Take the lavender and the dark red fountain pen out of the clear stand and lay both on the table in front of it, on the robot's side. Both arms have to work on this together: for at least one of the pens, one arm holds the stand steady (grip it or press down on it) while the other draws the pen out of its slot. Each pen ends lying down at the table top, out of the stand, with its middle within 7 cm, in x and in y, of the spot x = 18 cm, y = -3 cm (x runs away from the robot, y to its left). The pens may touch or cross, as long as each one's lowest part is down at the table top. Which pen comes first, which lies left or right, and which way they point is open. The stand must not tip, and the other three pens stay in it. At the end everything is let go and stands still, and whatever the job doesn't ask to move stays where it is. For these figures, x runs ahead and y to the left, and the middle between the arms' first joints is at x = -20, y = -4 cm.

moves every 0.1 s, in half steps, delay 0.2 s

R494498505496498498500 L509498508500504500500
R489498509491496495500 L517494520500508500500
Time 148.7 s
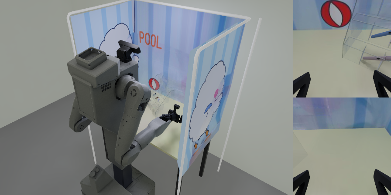C534 R571791619561534571576501435089e463781502 L474792699559536572577500436089e377780572

R478492521480488488491 L531486534502514499490
R467488533474484485491 L540482545502518496490
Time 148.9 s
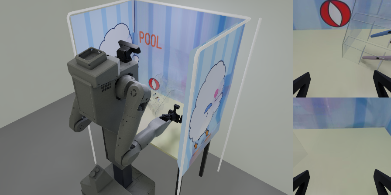C534 R570792619561536571577498436089e464781501 L475792699561537570575500434089e376781575

R467482535472482482488 L542480551502520499487
R470478536470482480493 L539482553502520499492
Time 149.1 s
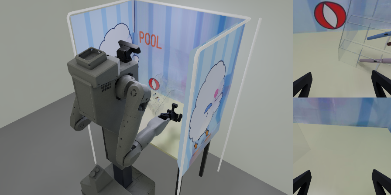C534 R566791622557540571580489442080e467781499 L480791702567536565570499429078e376783582

R468478537469482479489 L541480555503520497488
R467478538469482479492 L541480552502520499493
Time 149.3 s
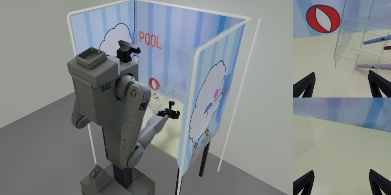C534 R561790626555545570583478449072e473782498 L484790706571536560564500424070e376785590

R468478540470480480489 L541480552502520499489
R470476539472480479493 L541478552503520497493
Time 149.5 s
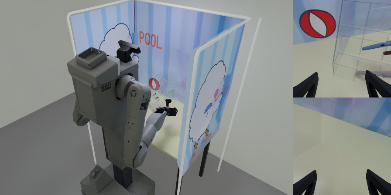C534 R557788630554549569584467457064e481783497 L488789711576536554559500419063e377786599

R474476537472482479489 L542480551502518499488
R474476537473480481492e476522567 L544480549500520497492
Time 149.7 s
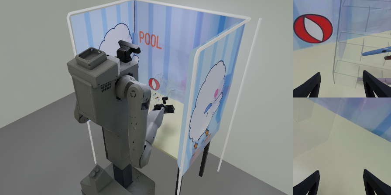C534 R552787634551553567585458468057e489784498 L491788715579536549552500415055e378786608

R467478541476480484494 L545478551500520497487
R459482542473476486500e465520571 L542478553503518497491
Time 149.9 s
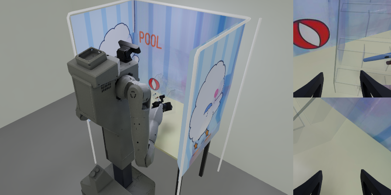C534 R551785637551556566583449479049e490785502 L496787719583536542546499411047e379786616

R458482543472472485495e505516561 L534478544503514497493
R467476541472472482500e539514553 L525480533500512497500
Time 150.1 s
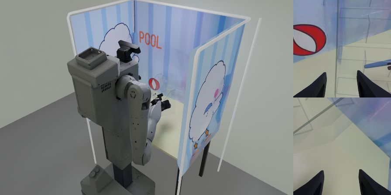C534 R545785640547560565583445490047e487787508 L500786723586536537539500408038e381786624

R469474541475472482495 L514486520500506497500
R478476539479474481500 L505494509
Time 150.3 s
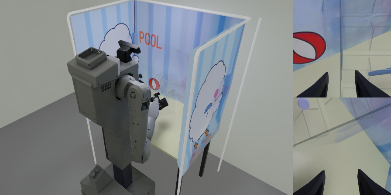C534 R540783643543565562581441506043e490788513 L503784727588535533535500406036e382785630

R486480533478474480500e571504545 L503496503
R486482533476474481500e548504554
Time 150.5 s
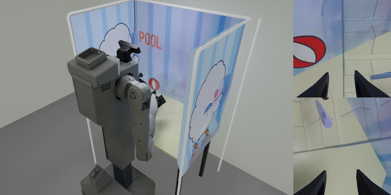C534 R536781647540568562576438519040e497789517 L503783728588535532534501406036e382785632

R477482538479476484494
R473486536481478487494
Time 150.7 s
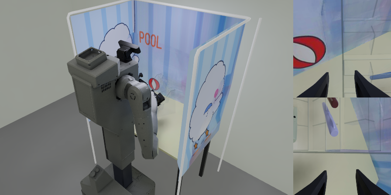C534 R535779649540570559569435532040e504789521 L504783727588535532534501406036e382785632

R493484526487486487500e483506548
R500490518489488491500e454510541
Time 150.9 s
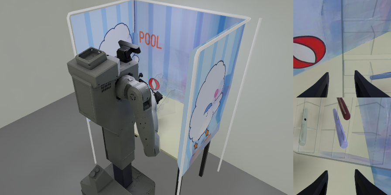C534 R528778653536574557563436543034e507789526 L504783727588535532534500406036e382785632

R487496519491490495500
R476502518490490498500
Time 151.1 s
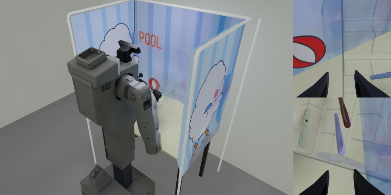C534 R532776655539573556558433547034e505790530 L504783727588535532534500406036e382785632

R490498513491492495500e465504530
R500492513492492494500e458504530
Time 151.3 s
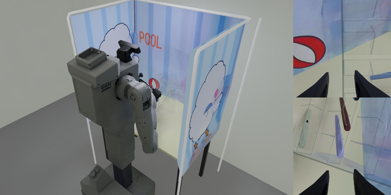C534 R526777656534576555556437553034e502790533 L504783727588535532534500406036e382785632

R492492515495494497500
R482502513492492496500
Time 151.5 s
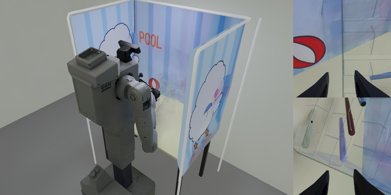C534 R528775657537576554553435555034e500791535 L504783727588535532534500406036e382785632

R495502509493494495500
R506496508e489500515
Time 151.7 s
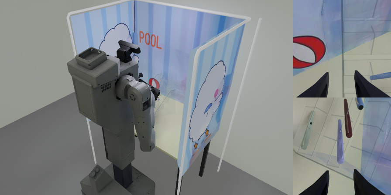C534 R525776658534578552551438560034e498791537 L504783727588535532534500406036e382785632

R507498505e484500509
hold
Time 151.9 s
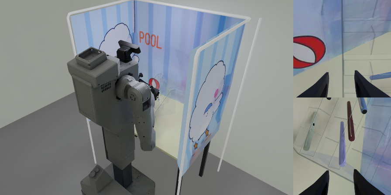C534 R525775659535578553548437561034e498791538 L504783727588535532534500406036e382785632

R504504502
R506504500
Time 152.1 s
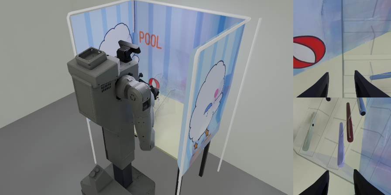C534 R524775659534578553549437561034e497791539 L504783727588535532534500406036e382785632

R506504500
R506504500
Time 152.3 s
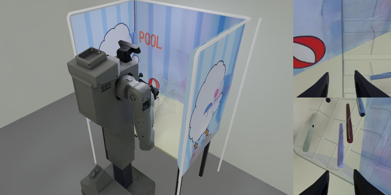C534 R524775659534578553549437561034e497791539 L504783727588535532534500406036e382785632

R506504500
R506504500
R504502499
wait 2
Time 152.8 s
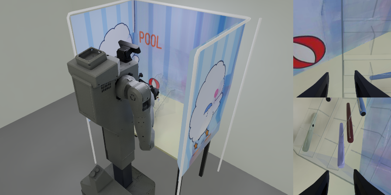C534 R524775659534578552549437561034e497791539 L504783727588535532534500406036e383785632

hold
R512514508 L518506506
R521530516 L536512512
R522546520 L550514516
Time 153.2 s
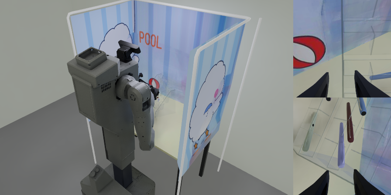C534 R525776660535577553548437560034e497791539 L504784728588535532534500406036e384785632

R519548523 L552510519
R514538522 L541510521
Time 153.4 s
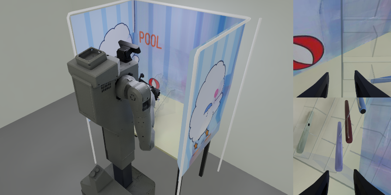C534 R528780662535577553549437560034e497791539 L509786728589535531533498406036e387785634

R513528518 L533508517
R506514510500498500473 L515504511501498502464
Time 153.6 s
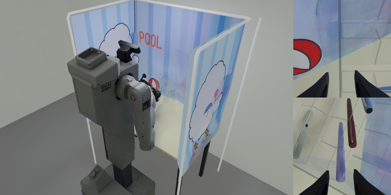C534 R529785664535578552549437561034e497791539 L514787730589535531534498406036e391785635

R502502506500498500473e491500505 L505502506501500502464
R500496503501498502487e491500505 L500500503501500502480
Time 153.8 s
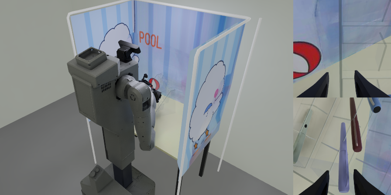C534 R530787665535578552548438561020e497791539 L516788731589534531534498406020e393785636

R497498503
hold
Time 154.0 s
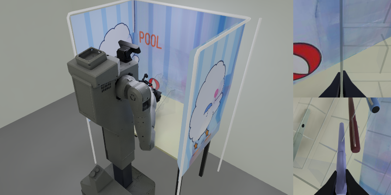C534 R531786665535578552548437561011e497791540 L516787731588534532534499406003e393785636

hold
R497482487
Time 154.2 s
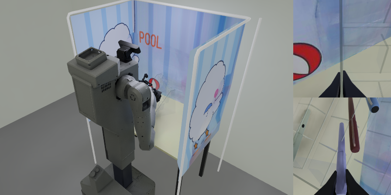C534 R531786665535578552548437561011e497791540 L516787731588534532534499406003e393785636

R498466473
R501450460
R501450460
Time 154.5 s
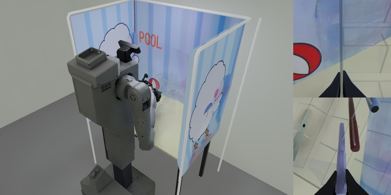C534 R530784663534578553548437561011e497791539 L516787731588534532534499406003e393785636

R502456465
R501466473
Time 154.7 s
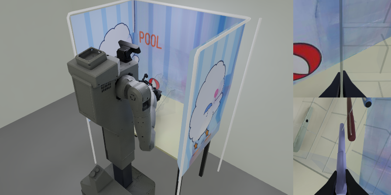C534 R530779659534578553548438561011e498791538 L516787731588534532534499406003e393785637

R503482485e484500500
R497488487e474502501
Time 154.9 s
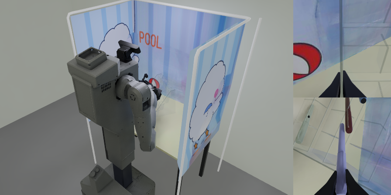C534 R530775657534578553548438561011e498791537 L516787731588534532534499406003e393785637

R487488485
R484484484
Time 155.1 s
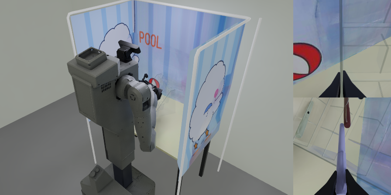C534 R532774655535578552548437561011e497791537 L516787731588534532534499406003e393785637

R490486488
R488490489e486500499
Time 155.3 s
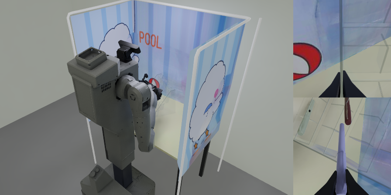C534 R531773653535578552549437561011e496791536 L516787731588534532534499406003e393785637

R492496494e509500495 Le500500500
R491494492
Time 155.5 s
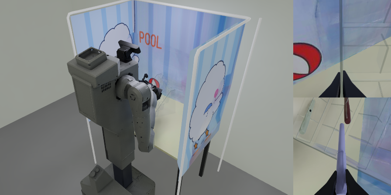C534 R530772652535578552548437561011e495791536 L516787731588534532534499406003e393785637

R494492490
R498490494e510500497 Le500500500
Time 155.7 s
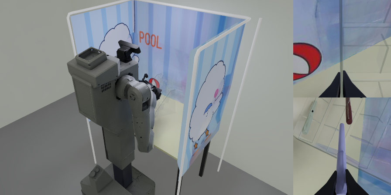C534 R529772652534578552549438562011e495791535 L516787731588534532534499406003e393785637

R496492495e500500500
R496494495
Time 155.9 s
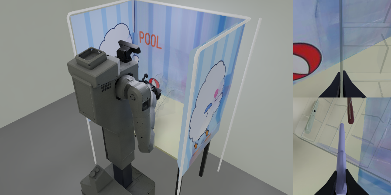C534 R529771651534578552549438561011e496791535 L516787731588534532534499406003e393785637

R496496498
R497498500
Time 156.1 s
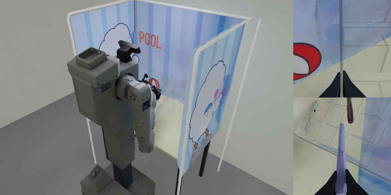C534 R529770651535578552549437561011e496791535 L516787731588534532534499406003e393785637

hold
hold
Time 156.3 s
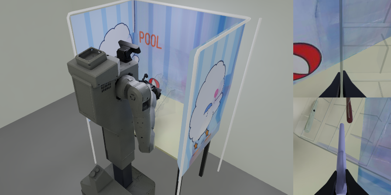C534 R529770651535578552549437561011e496791535 L516787731588534532534499406003e393785637

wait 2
R492510496501500507490
R488522492504502515490
R479544484508502528490
R478558474510502534490
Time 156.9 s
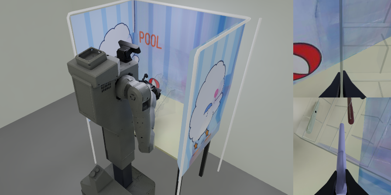C534 R526772651530579554551439561011e494791533 L516787731588534532534499406003e393785637

R474566469510502536490
R469568469508502538490
